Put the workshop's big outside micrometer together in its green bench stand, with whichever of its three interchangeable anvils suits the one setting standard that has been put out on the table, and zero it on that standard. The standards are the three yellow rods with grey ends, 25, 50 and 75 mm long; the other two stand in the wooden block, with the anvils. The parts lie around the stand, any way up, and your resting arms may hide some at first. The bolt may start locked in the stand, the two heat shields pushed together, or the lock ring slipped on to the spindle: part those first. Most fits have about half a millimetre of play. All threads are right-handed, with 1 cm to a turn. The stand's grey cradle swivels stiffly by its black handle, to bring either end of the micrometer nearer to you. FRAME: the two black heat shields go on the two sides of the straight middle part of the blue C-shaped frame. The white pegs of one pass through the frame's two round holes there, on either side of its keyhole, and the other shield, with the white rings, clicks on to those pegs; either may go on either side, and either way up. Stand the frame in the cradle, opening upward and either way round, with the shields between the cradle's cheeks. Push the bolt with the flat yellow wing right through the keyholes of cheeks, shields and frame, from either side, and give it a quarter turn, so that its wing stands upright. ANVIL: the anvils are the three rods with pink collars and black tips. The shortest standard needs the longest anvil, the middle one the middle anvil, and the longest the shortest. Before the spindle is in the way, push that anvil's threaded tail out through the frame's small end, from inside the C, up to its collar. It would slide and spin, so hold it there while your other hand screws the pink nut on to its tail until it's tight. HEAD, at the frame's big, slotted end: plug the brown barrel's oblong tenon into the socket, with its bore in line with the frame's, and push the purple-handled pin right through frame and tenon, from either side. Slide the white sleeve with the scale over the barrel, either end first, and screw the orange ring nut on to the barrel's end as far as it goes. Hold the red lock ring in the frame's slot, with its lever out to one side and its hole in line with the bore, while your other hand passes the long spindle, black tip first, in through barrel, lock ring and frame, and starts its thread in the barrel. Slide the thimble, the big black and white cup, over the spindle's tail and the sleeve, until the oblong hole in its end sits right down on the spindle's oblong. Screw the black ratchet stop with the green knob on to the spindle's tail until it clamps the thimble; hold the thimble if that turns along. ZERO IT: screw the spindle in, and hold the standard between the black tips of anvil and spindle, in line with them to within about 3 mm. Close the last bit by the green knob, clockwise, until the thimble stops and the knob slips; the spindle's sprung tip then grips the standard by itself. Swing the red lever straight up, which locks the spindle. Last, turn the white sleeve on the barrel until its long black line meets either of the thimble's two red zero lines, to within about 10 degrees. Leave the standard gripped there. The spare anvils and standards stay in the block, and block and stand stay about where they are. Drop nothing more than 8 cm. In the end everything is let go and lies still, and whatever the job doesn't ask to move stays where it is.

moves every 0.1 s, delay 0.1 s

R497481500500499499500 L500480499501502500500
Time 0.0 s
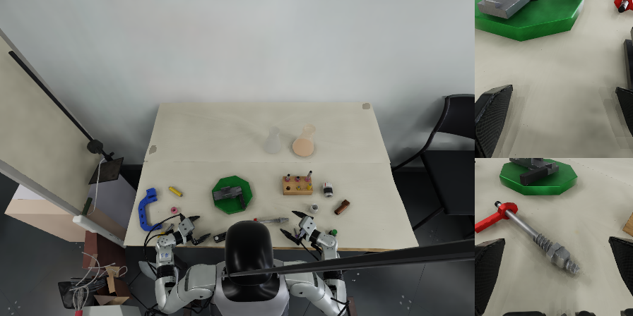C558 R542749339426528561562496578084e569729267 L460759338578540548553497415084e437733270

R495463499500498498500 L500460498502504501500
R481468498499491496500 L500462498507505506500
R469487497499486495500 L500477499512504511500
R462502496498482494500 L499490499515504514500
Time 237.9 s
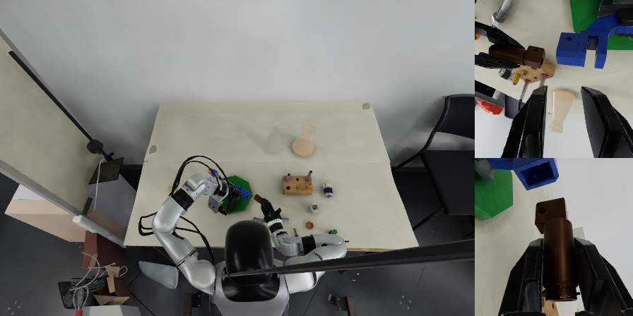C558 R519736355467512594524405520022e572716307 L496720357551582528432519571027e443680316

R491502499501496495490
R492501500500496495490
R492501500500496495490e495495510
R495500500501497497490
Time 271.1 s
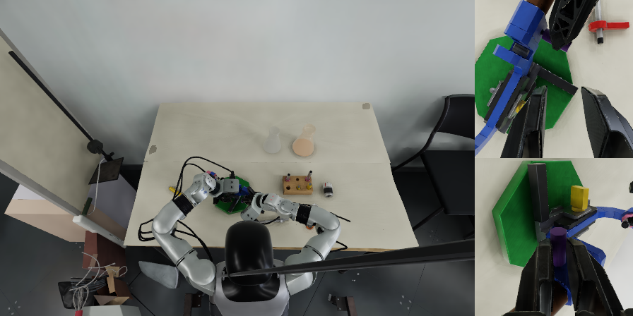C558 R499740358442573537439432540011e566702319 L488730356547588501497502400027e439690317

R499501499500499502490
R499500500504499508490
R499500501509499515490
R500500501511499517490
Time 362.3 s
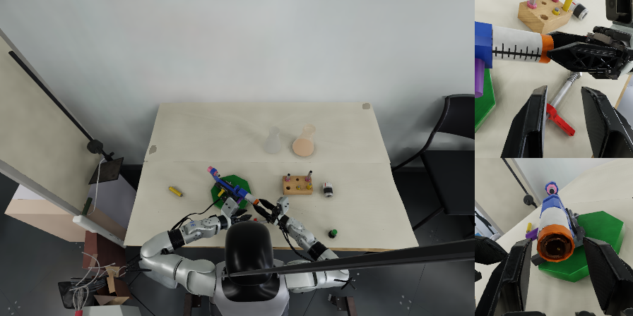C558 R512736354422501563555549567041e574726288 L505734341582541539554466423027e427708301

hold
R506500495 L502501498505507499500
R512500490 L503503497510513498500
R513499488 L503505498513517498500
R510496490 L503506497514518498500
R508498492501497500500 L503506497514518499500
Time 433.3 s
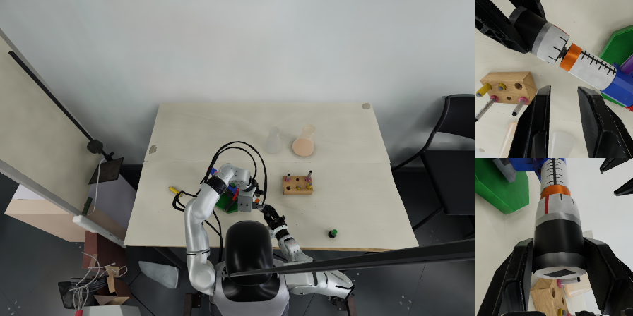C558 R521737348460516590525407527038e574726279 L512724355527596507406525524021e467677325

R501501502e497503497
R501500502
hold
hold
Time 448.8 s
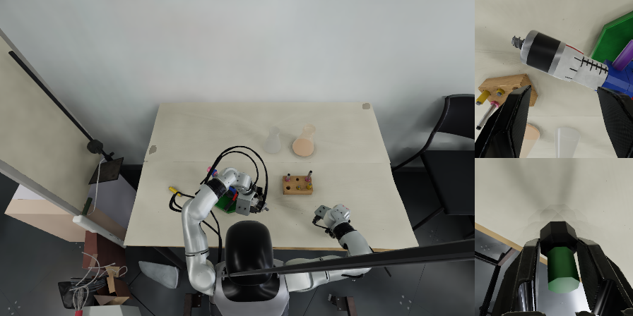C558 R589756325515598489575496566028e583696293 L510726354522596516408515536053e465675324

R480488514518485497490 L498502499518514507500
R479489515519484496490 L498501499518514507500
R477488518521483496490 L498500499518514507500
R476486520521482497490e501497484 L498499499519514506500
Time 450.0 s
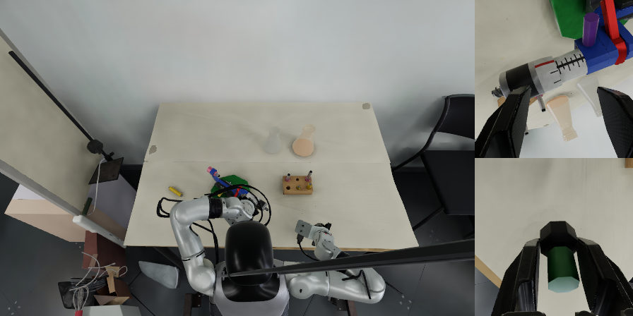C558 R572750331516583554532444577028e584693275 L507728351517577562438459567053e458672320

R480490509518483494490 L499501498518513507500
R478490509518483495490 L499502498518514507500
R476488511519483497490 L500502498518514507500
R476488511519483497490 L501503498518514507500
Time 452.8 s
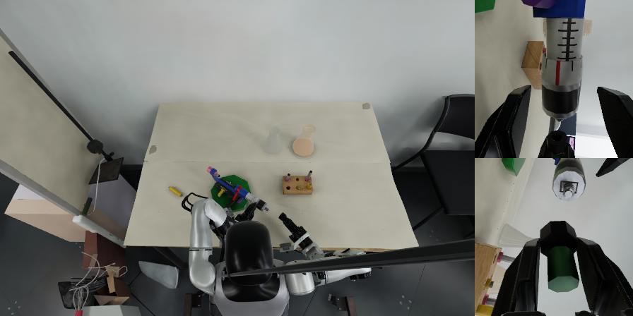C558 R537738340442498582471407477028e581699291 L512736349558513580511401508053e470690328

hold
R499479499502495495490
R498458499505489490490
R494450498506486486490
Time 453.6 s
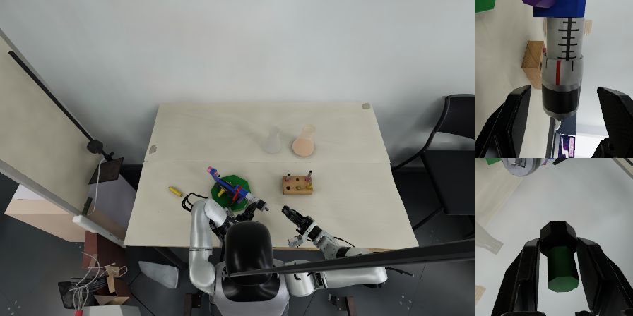C558 R537718340430508570453420462028e580678283 L512736349558513580511401508053e470690328

R493469500504499480490e489482466
R495481499502508484490
R496491499499514487490
R494497502502515498490
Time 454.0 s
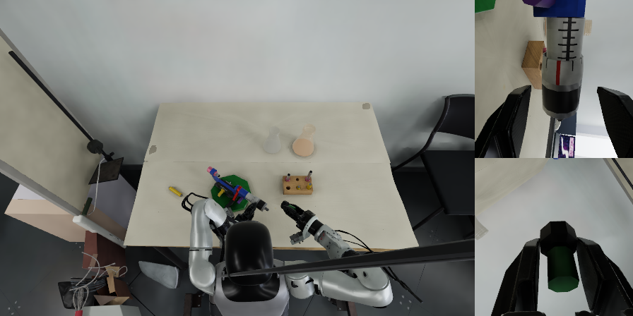C558 R535708339434520573435436459028e577672272 L512736349558513580511401508053e470690328

R498506506503514507490
R501513503500510508490e521588477
R505517499495510503490e510596473
R498537496490504510490
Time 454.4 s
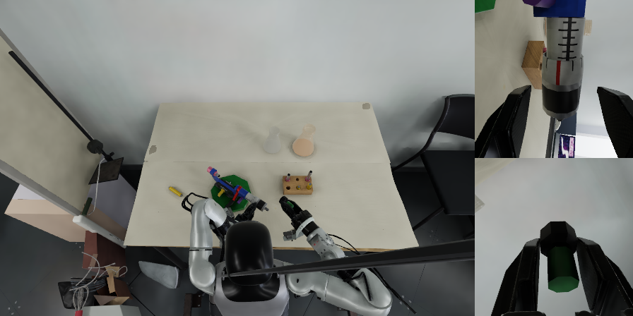C558 R534700342446505584432439460028e580685266 L512736349558513580511401508053e470690328

R490562495484498515490e496539500
R493557498490495518490e496522502
R497544500498494520490
R498544500499491518490
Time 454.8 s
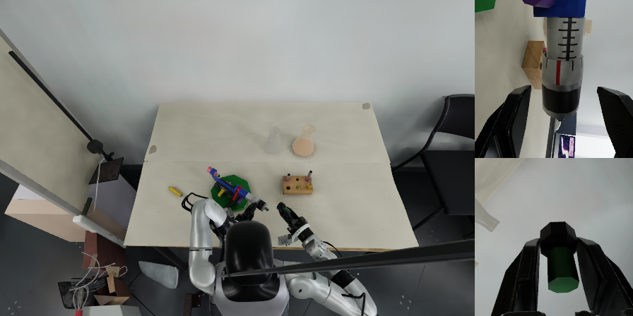C558 R533715341444503583446424465028e580708263 L512736349558513580511401508053e470690328

R497542498499489515490
R496536497499490511490
R495529500499492507490
R493522502499494504490
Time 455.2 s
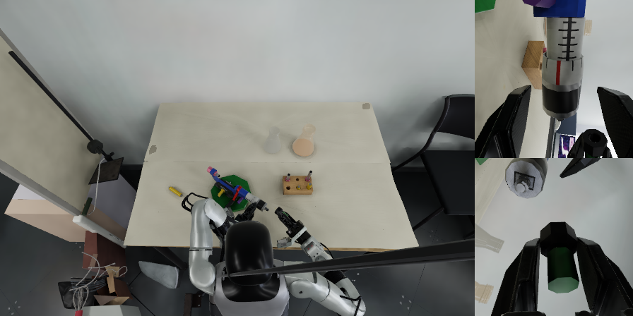C558 R532727341436491576464416460028e577718265 L512736349558513580511401508053e470690328

R493517503499495503490
R494514502499496502490
R496511502499497501490
R496509502499497501490
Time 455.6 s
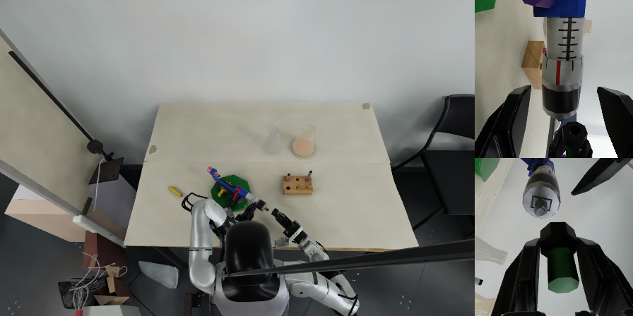C558 R529733343433488573470414458028e575722268 L512736349558513580511401508053e470690328

R497508502
R497507502500498502490
R497507502
R498505501
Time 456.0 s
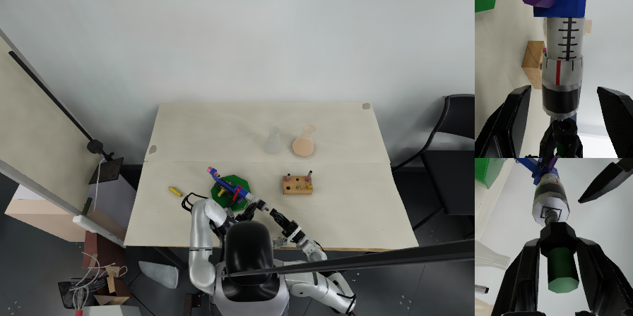C558 R528736343431487572472414458028e574725270 L512736349558513580511401508053e470690328

R499502500
hold
hold
hold
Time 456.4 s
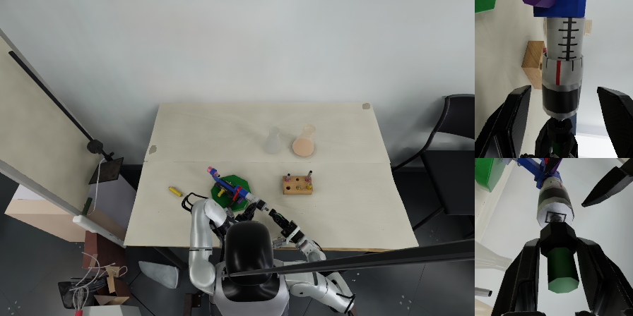C558 R527737344431487571473414458028e574726270 L512736349558513580511401508053e470690328

L504502505
L507503508499501500500
L508502511
L507500510
L507499510
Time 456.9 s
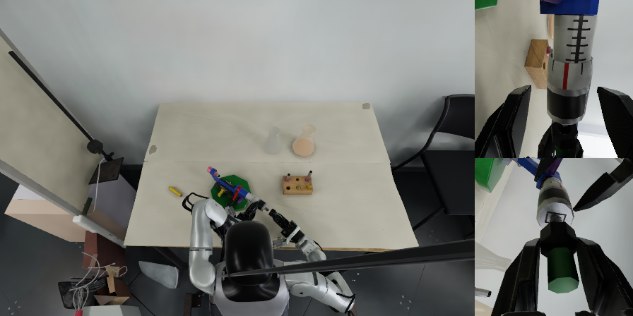C558 R527737344431487571472414457028e574725270 L514737350559515579511401511053e471690328

L507499509
L505498507e509493498
L505497507e510492498
L503498508
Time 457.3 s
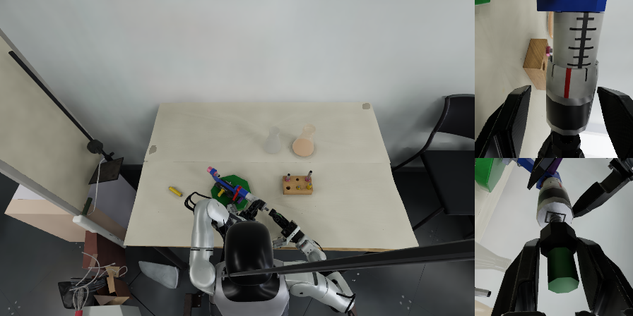C558 R527737344431487571472414457028e574725270 L516738352560515579511401510053e472689328

L501499508
L501499506
L500498504
L500497503
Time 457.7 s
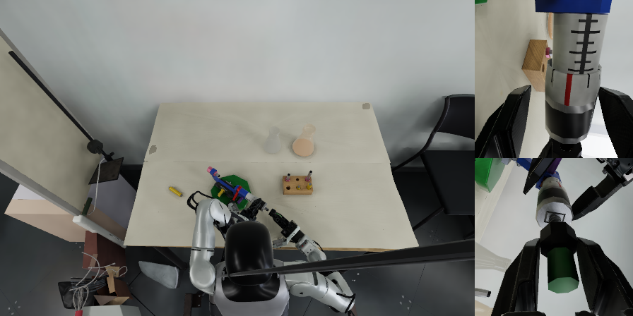C558 R527737344431487571473414457028e574725270 L517738354560515579511401510053e474688328

L500498503500499500460
L500498503500499500460
L500499502500499501460
L499500501500500501463
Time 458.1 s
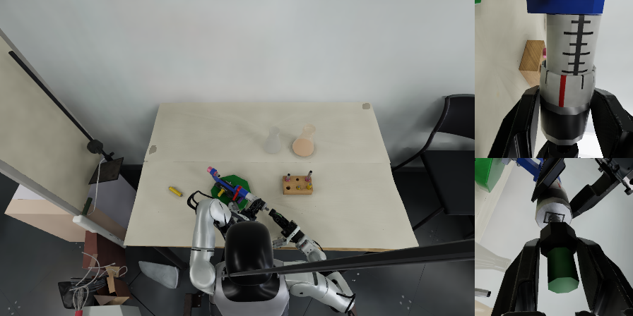C558 R527737344431487571473414457028e574725270 L517737354560514579511401509037e474688328

L499501501500500501463
L499501501500500500463
hold
hold
hold
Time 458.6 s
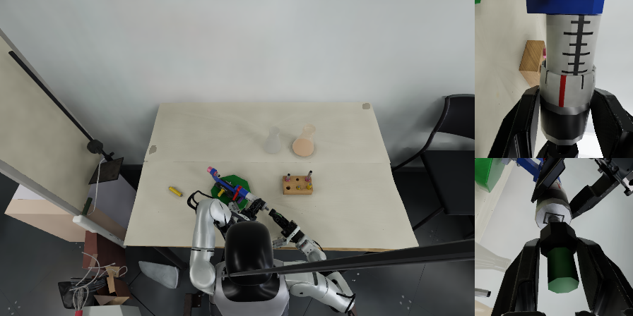C558 R527737344431487571473414457028e574725271 L517737354560514579511401509037e474688328

hold
R500501502501498501490
R499501503501497501490
R500503503
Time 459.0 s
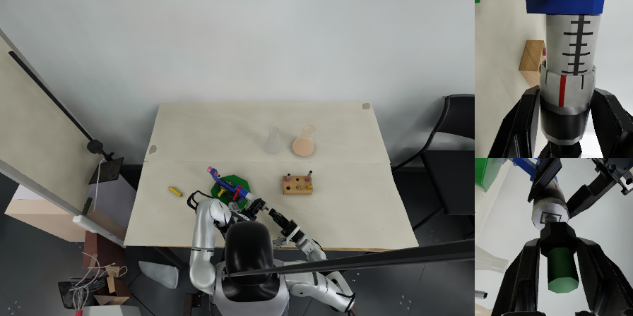C558 R527736344430485570474414455028e574725271 L517737354560514579511401509037e474688328

R500504500
R499503501
R497503503
R496502504
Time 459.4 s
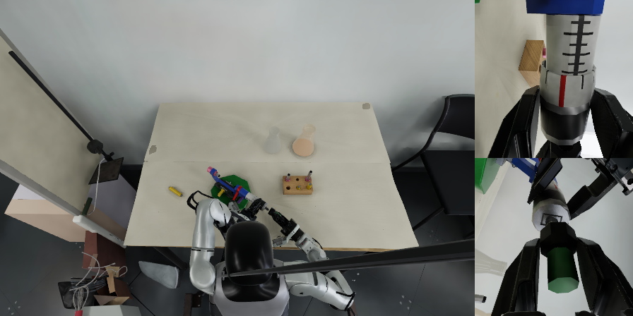C558 R526736344429485569475414455028e574726272 L517737354560514579511401509037e474688328

R496504504
R496504504
R494504505
R494504503
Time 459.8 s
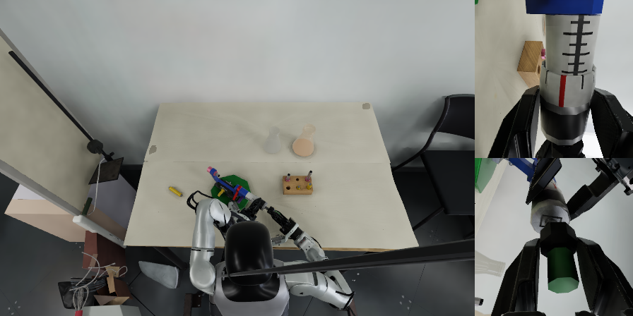C558 R526735346429483569475415454028e574727273 L517737355560513579510401509037e474688328

R495504502 L501501498
R496504502 L501501498
R496504502
R496504501
R496504501
R496504501
R496504501
R496504501
R496504502
R496504502
R496504501
R496504501
R498504500
R501505498
R503505497
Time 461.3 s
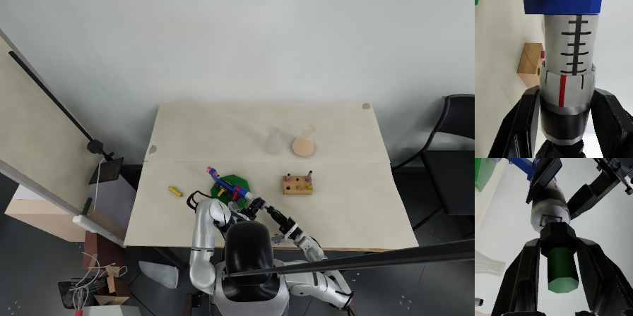C558 R525736346430483569476414455028e573727274 L517737355559513580510401508037e474688328

R503504497
R503503499
R503503500 L500498501
R502503500
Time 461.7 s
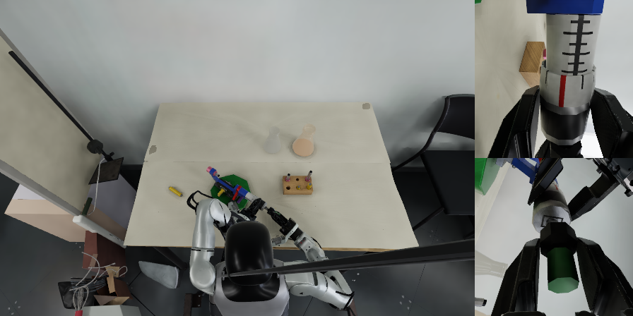C558 R526736345429485569475414455028e574726273 L517737355559514579511401509037e474688328

R502502500
R502502500
R501502500
R501502500
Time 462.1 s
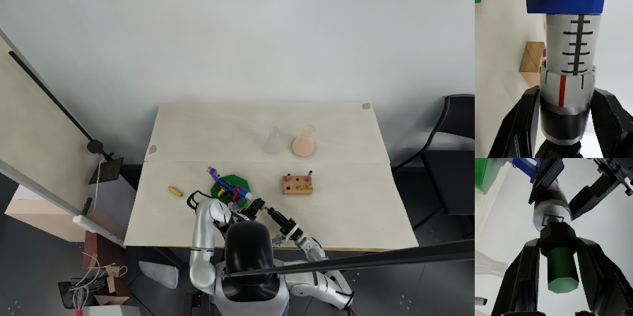C558 R526737345429485569475414456028e574726273 L517737355559514579511401509037e474688328

hold
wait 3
R500501500
R500502499
hold
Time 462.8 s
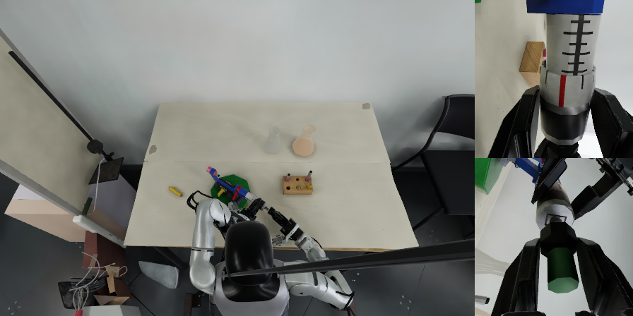C558 R526737345429486569475414456028e574726273 L517737355559514579511401509037e474688328

hold
R497500501
R496500502
R495500503
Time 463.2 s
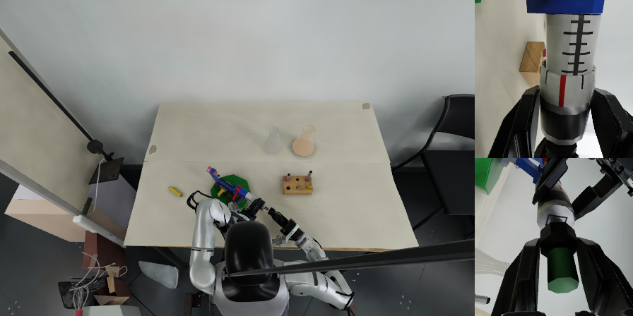C558 R526737345429486569475414456028e573727273 L517737355559514579511401509037e474688328

R495500504
R495500504
R495500504
R496500503
